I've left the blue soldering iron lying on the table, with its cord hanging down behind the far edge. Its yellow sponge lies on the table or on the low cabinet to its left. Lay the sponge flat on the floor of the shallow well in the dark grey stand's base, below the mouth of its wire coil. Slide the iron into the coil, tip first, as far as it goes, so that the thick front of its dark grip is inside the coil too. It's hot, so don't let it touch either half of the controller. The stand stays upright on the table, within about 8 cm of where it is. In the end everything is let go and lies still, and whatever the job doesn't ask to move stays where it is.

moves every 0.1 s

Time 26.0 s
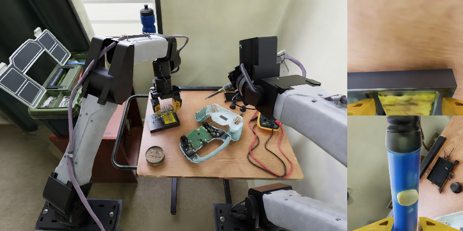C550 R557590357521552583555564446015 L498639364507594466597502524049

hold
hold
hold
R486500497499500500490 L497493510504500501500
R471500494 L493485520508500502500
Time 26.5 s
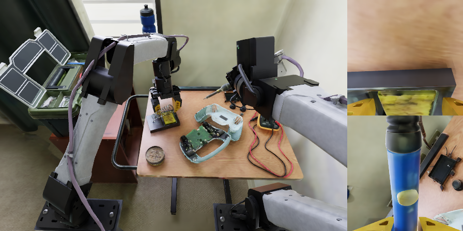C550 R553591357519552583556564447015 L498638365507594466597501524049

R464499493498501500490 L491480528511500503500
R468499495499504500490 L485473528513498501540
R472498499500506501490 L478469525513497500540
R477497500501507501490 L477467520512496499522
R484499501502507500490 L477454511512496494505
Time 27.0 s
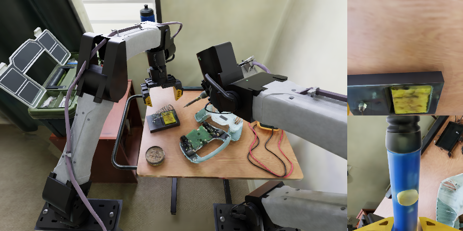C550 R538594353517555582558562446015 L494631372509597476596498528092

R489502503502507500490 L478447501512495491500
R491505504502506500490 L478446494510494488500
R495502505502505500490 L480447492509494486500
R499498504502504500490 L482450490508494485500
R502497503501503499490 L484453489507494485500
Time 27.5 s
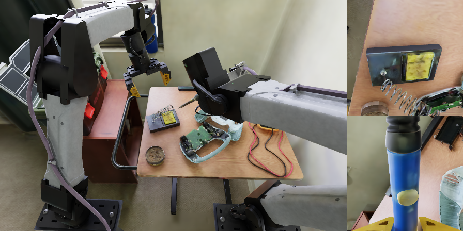C550 R535596353520555581556562445015 L485613370524596487592482536093

R501497503 L484452488507494484500
R501497503 L485452488507495484500
R501497503 L485454488507495485500
R500497503 L490465489506497488500
R499496503 L493470489505498490500
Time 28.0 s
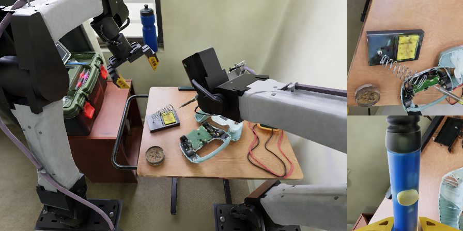C550 R535596354521554581555562444015 L479598368540592497584465541093

R499496502 L493474489503498491500
R500498501 L492475490503498491500
L492476490504498492500
L494478490504499493500
L496480490503499494500
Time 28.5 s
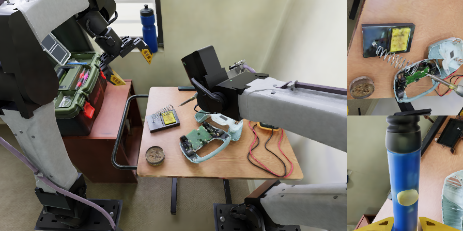C550 R535595354521554582555562445015 L476592367547588500580457543093

L496482491503499495500
L495483492503499495500
L495482492503499496500
L495483492503499496500
L497485494504499496500
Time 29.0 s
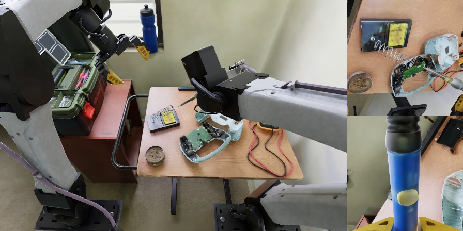C550 R535595354521554582555562445015 L475589365550586500577455544093

L498486495504500497500
L498488494503500498500
L498490494503500498500
L498490495503500498500
L498490495503500498500
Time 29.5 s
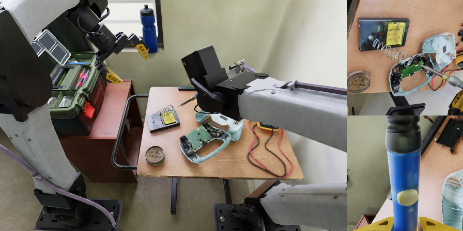C550 R535595354521554582555562445015 L475588365552586502577453544093

L499491496
L499495497
L500500498
hold
hold
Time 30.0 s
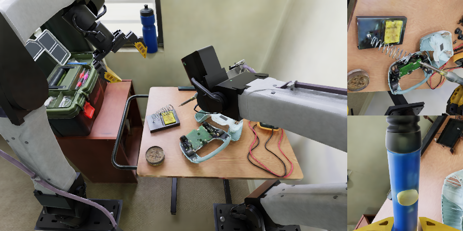C550 R535595354521554582555562445015 L475586364553585503576451543093

hold
hold
R496499500
R492498500
R489500500
R489503500
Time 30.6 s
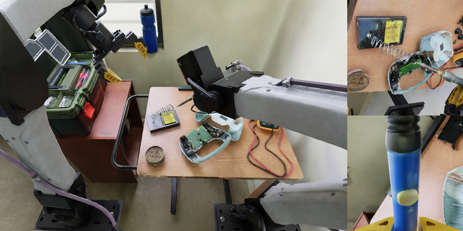C550 R532596354521555581556561444015 L475586364553585503576451543093

R490506500
R490506501502501502490
R490506501502502502490
R490507501502502502490
R490508501
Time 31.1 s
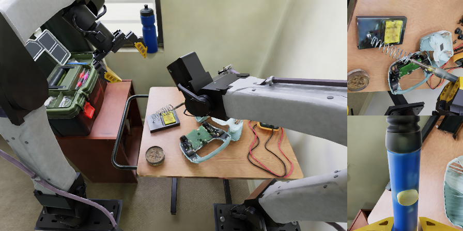C550 R528599354521555581556561444015 L475586364553585503576451543093

R490507501502501502490
R490507501502501502490
R491508501
R491510500
R492510500
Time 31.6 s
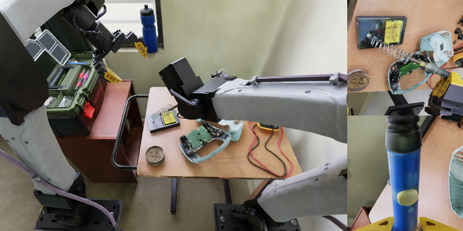C550 R524602355520555581555562444015 L475586364553585503576451543093

R492510499
R494509499501501501490
R495508499
R495508499
R495509499
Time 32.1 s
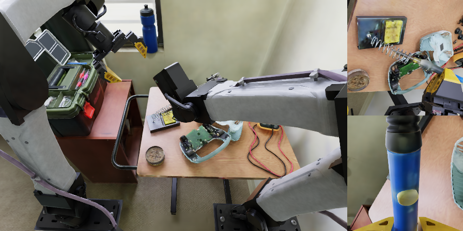C550 R521605355520555581554563444015 L475586364553585503576451543093

R495510499501501501490
R497507499
R499505498
R501504498
R501504498
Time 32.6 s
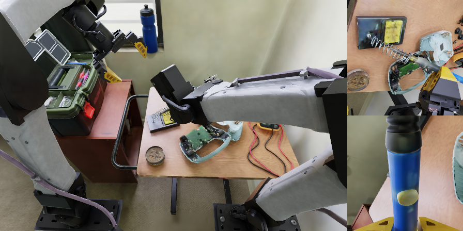C550 R520606355520555581553564444015 L475586364553585503576451543093

R501504498
R501504498
R502505497
R502505497
R502505498
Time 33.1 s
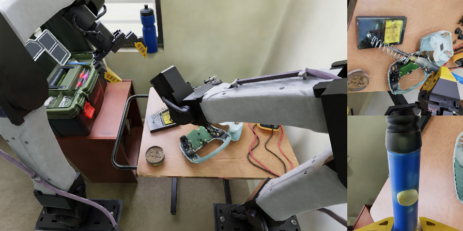C550 R519606355520554582553565445015 L475586364553585503576451543093

R502504498
R501503499
hold
hold
hold
R496503500
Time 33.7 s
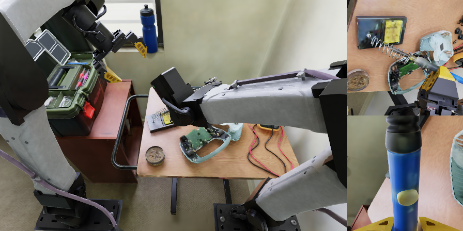C550 R520607355520554582553564445015 L475586364553585503576451543093

R492506500
R489508500
R489508501
R489507502
R489507502500500500490
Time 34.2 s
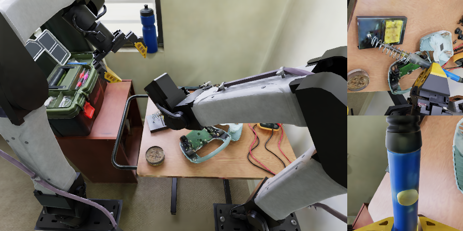C550 R516610355520553582552566445015 L475586364553585503576451543093

R487509501
R486512501
R484514500497498500490
R483516499496498500490
R481518498495497500490
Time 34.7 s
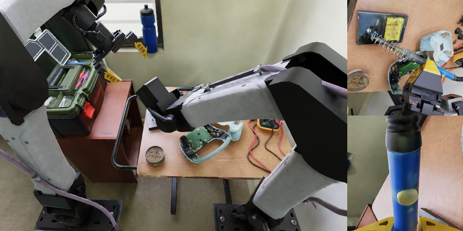C550 R512611355522550584551567447015 L475586364553585503576451543093

R483516499495497500490
R485516497494496501490
R484518497493496501490
R483519496493495501490
R482520496493495501490
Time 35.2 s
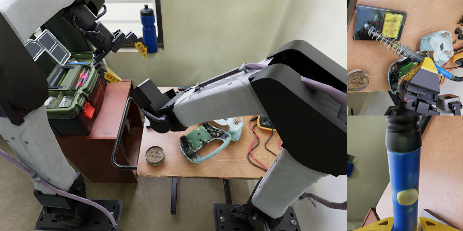C550 R509611356525547585551568448015 L475586364553585503576451543093

R482522495492495501490
R481522495491495502490
R480523494491494502490
R482523494490493502490
R485523493490493502490
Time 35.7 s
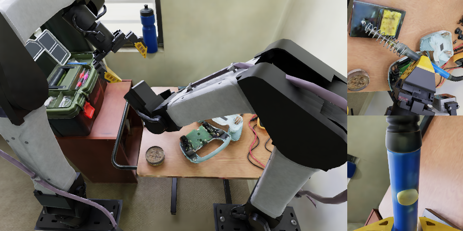C550 R507612357526545585550569448015 L475586364553585503576451543093

R486523493489493502490
R486524493489493501490
R486523493489493502490
R486523493489493502490
R486523493489493502490
R486523493489493502490
R487523493489493501490
R490517495492495501490
R494510497495497501490
R497506498497498500490
R499503499499499500490
R498505499
R496507499
R494509499
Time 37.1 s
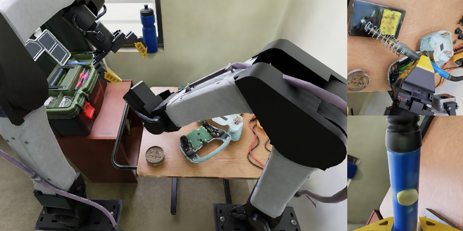C550 R507612357527544586550570449015 L475586364553585503576451543093

R492511499497498500490
R490513499496498500490
R488516499495497500490
R487519498493496500490
R487521497492495500490
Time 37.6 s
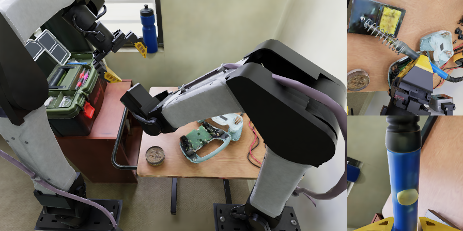C550 R506612357529541587549571450015 L475586364553585503576451543093

R487523497491495501490
R486526495490494500490
R486528494488493500490
R486531493487492500490
R487530493487492500490
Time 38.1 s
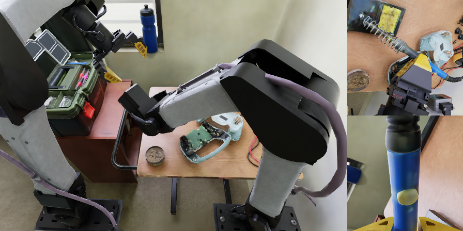C550 R505612357530539587549572450015 L475586364553585503576451543093

R487530493487492500490
R487530493487492500490
R488530493487492500490
R488530493487492500490
R488530493487492500490
R488530493487492500490
R488530493487492500490
R488530493487492500490 L502514504498504502460
R488530493487492500490 L503528507496509504460
R488530493487492500490 L504536509495511504460
R488530493487492500490 L505547513493513505460
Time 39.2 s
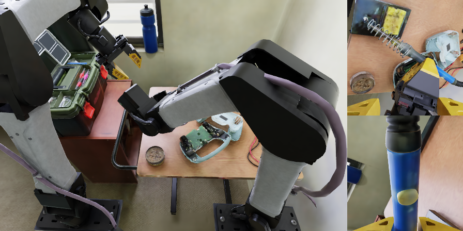C550 R505612357530539587549572450015 L475593365551586496580455540023

R488530493487492500490 L507549514494515506465
R488530493486492500490 L507543513495515505484
R488530493487492500490 L506542515497515505500
R487530493487492500490 L506541517498516505500
R488530493487492500490 L506539515498515505500
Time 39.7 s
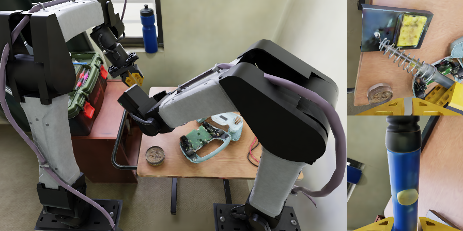C550 R505612357530539587549572450015 L477608368544588482587462530004

R488530493487492500490 L507542515496516505500
R488530493486492500490 L507544515496516505500
R488530493486492500490 L506542515497515505500
R488530493487492500490 L506545511497515505500
R488530493487492501490 L507546510497515505500
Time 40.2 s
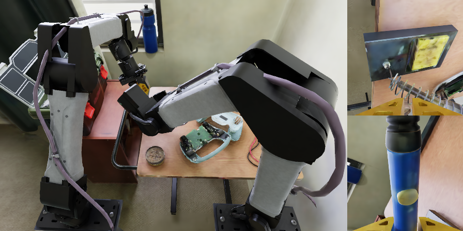C550 R505612357530539587549572450015 L479623372536588469593469518004

R488530493487492500490 L506536508498512504500
R488530492486492500490 L505532503498509503500
R488530492486492500490 L505528499500506502500
R488530493487492500490 L506528497500504501500
R488529493487492501490 L506531491498503501500
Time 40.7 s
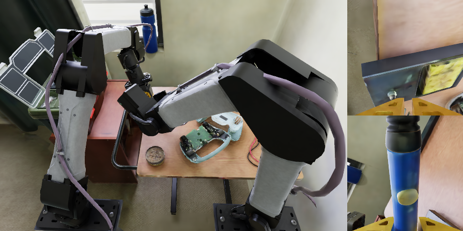C550 R505612357530539587549572450015 L480633371531588465595471511004

R488530493487492500490 L504527494499503502500
R488530492487492500490 L503524498500503502500
R488530492486492500490 L501521501500503502500
R488530492487492500490 L500521500499502503500
R488530493487492500490 L500523500499502503500
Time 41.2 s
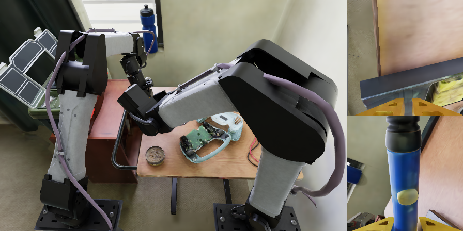C550 R505612357530539587549572450015 L480638371530589466595472509004

R488530493487492500490 L501522499498502503500
R488530492487492500490 L501523498498502503500
R488530492486492500490 L501525498498503503500
R488530492486492500490 L500527498497503503500
R488530493487492500490 L500528498497503503500
R488529493487492501490 L500528498497502503500
R488530493487492500490 L501528498497502503500
R488530492487492500490 L501528498497502503500
R488530492487492500490 L501528498497502503500
R488530492487492500490 L501528498497502502500
R488530493487492500490 L501528498497503502500
R488530492487492500490 L501528498497503502500
R488530492487492500490 L501528498497502503500
R492526492489493499490 L501531497497502503500
R495522492491494498490 L501535496497502503500
R493520493492494499490 L502539495497502503500
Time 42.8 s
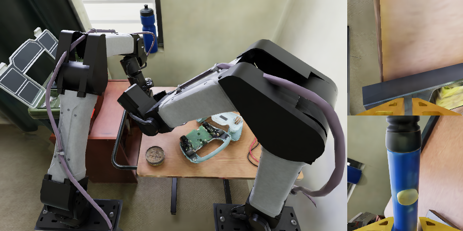C550 R505612357530539587549572450015 L480638371529590467596472509004

R491518494492494501490 L502542494497503503500
R491518494492494501490 L502542494496503503500
R489516495493494502490 L502542494496503503500
R487514496494494503490 L502542494495502503500
R487514496494494503490 L502542494495502503500
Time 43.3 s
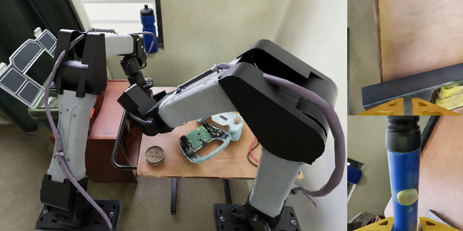C550 R505612357530539587549572450015 L480639372530590468595471508004

R485513497495494504490 L502542494495502503500
R484511498496494505490 L502542494495503503500
R482511498496494505490 L502542494495503503500
R481511498495494505490 L502542494495503503500
R482511498495494505490 L502542494495502503500
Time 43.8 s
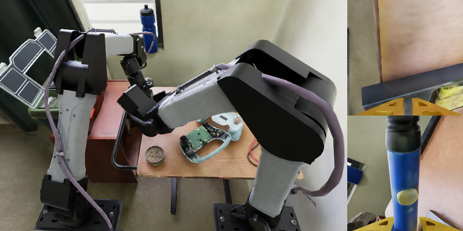C550 R504612357531538587549572451015 L480639372530590468595471508004

R482511499495494506490 L502542493495502503500
R482511499495494506490 L501542493495502504500
R482511498495494506490 L501542493495503504500
R482511498495494506490 L501542493495503504500
R482511499495494506490 L502541493495503503500
R482511499495494506490 L502541493495503503500
R482512498495494506490 L502542493495503503500
R488506499498495504490 L501542493494502504500
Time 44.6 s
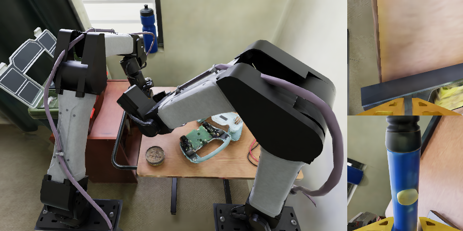C550 R504612357531538587549572452015 L481639372530590469595471508004

R494501500502496502490 L502542493494502504500
R497498501504497501490 L502542493494502504500
R500495501505497501490 L501542493494503504500
R500495501505497501490 L501542493494503504500
R500494501504496502490 L501542492494503504500
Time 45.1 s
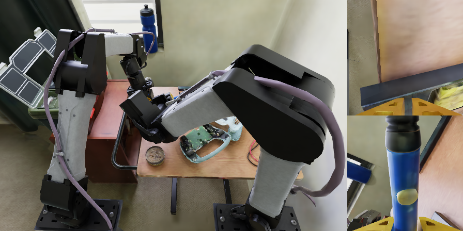C550 R504612357528531591552575459015 L481639372530590469595471508004

R496498501503494502490 L501542492494503504500
R491501501502492503490 L501542492494503504500
R488503501501491502490 L501542492494502504500
R484505501500490503490 L501542492494502504500
R481505501501488503490 L501542492494503504500
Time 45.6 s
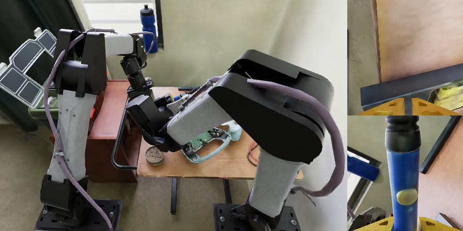C550 R504612357524525594555576466015 L481639372530590469595471508004

R478505501501487503490 L501542492494503504500
R478505501501487503490 L501542492494503504500
R476504501500487504490 L501542492494503504500
R478508501499488503490 L501542492494503504500
R479511501498489502490 L501542492494503504500
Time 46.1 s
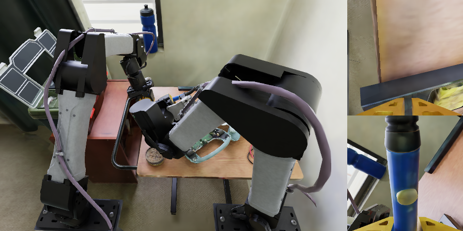C550 R503612358520520596558577472015 L481639372530590469595471508004

R480512501498490501490 L501542492494502504500
R482514500497492501490 L501542492494502504500
R485514500496493499490 L501542492494503504500
R487515500496495498490 L500542492494503504500
R487514500496494498490 L500542492494503504500
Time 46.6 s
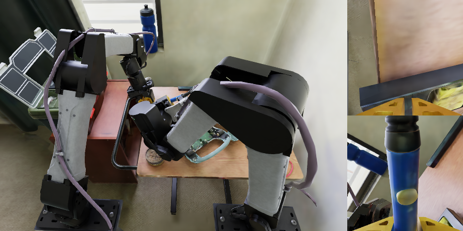C550 R501614358518519596558577474015 L481638372531590469595470508004

R488513499496494498490 L500542492494503504500
R489512499496494498490 L500542492494503504500
R489512499496494498490 L500542492494503504500
R489512499496494498490 L500542492494503504500
R489512499496494498490 L500542492494503504500
R490511499496495498490 L500542492494503504500
R490511499496495498490 L500542492494503504500
R490511499496494498490 L500542492494503504500
R489511498495495499490 L500542492494503504500
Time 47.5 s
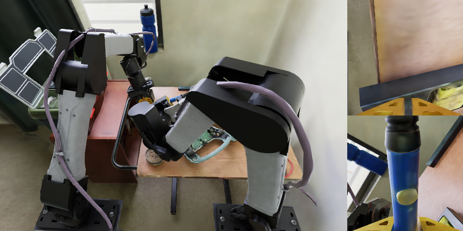C550 R501615358518519596558577474015 L481639372531590469595470508004

R487510497493495501490 L500542492494503504500
R484510498493495502490 L500542492494503504500
R483510497492494504490 L500542492494503504500
R483511497492493505490 L500542492494503504500
R482511497492493506490 L500542492494503504500
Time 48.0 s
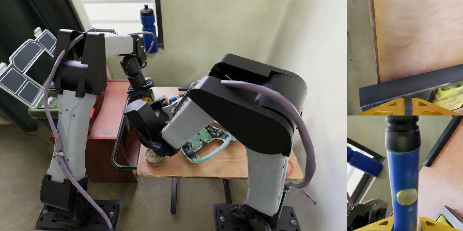C550 R500615358522523595557576469015 L481639372531590469595470508004

R482511497492492505490 L500542492494503504500
R482511497493492505490 L500542492494503504500
R483511497494491505490 L500542492494503504500
R483511497494491504490 L500542492494503504500
R483512497494491504490 L500542492494503504500
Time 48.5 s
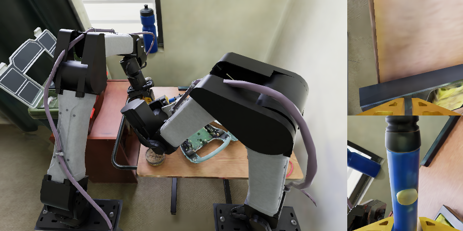C550 R500615358523524594556576467015 L481638372531590469595470508004

R483511497494491504490 L500542492494503504500
R483511497494491504490 L500542492494503504500
R483511497494491504490 L500542492494503504500
R490513497494493500490 L500529494496502503500
R496514496494495497490 L500516496497501502500
R499515496494496496490 L500507498499500501500
R501515496495497495490 L500497501500500500500
R501515496495497495490 L497484503
R500515496494497495490 L494470507501500500500
R500516496494497495490 L496465513504500500500
R500515496495497496490 L495462513508495498500
R500515497495497496490 L492459507508491496500
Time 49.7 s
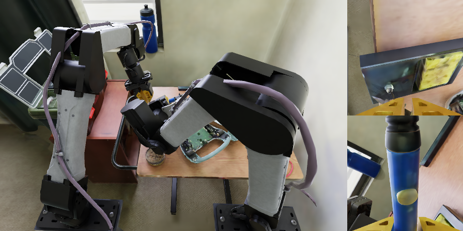C550 R500615358523524594556576467015 L480629372531590469595471510004

R500515496494497496490 L491454502508488495500
R502515496495497495490 L493453497507486494540
R504514496495498495490 L496456493505485493540
R507515496495498494490 L498458491504484493540
R506515496495498494490 L500472496502488494540
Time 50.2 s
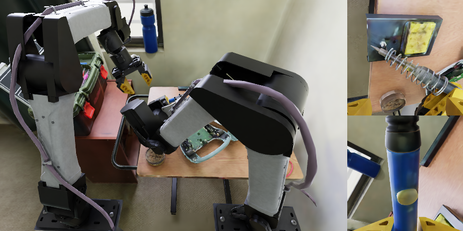C550 R500615358524524594556576467015 L477610369540590482591464522065

R509515496495498494490 L500471496503488494539
R512515495495499494490 L499469494502487493519
R515516495494499493490 L497462492503485493506
R514515495494499493490 L498468496504488494500
R515515495495499493490 L499472495503489494500
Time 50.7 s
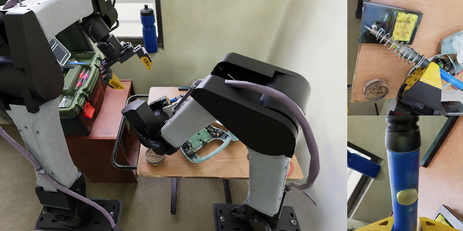C550 R501615358523524594555577467015 L475597366546588493585458532093

R515515496495499493490 L500478495501490495500
R515515496494499493490 L499479496501490495500
R515515496494499492490 L499479497501491495500
R514515496494498492490 L499481498501492495500
R514515496494498492490 L499485498500493496500
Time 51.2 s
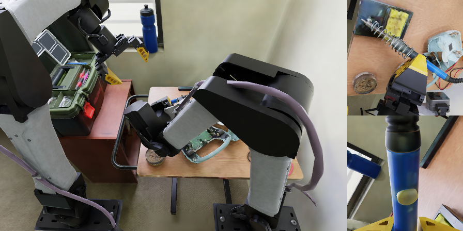C550 R502615357523523595555577468015 L475589364550587501580454539093

R513515496494498492490 L500488499500494496500
R513515497494499493490 L500490499500496497500
R515515497494499493490 L500494500500497497500
R517515497494499493490 L500496501500498497500
R513514497494498494490 L500497501
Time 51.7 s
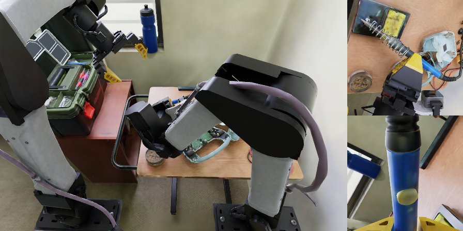C550 R502615356523523595555577468015 L474586364551586503578453542093

R509513499494497495490 L500498500
R509513500495497495490 L501498501
R509512499495498495490
R510513499494498494490
R510513500494498495490
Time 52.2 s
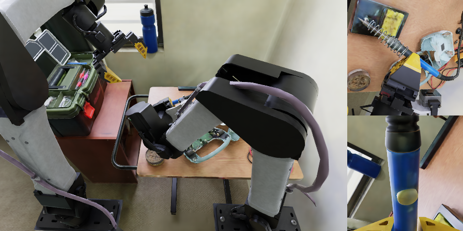C550 R503615356522523595555577468015 L475586364552585503577452543093

R509512500495498495490
R509512500495498495490
R510513500494498495490
R510513499494498494490
R509512500494498495490
R506508500496499497490
R503504500498500499490
R502502500499500499526
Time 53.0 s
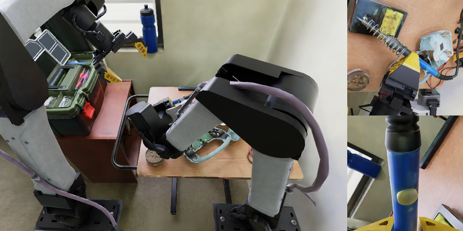C550 R503615356522523595556577468018 L475586364553585503576451543093

R501501500500500500526
R502501502500500500519
R502497502
R502491491
R501486479
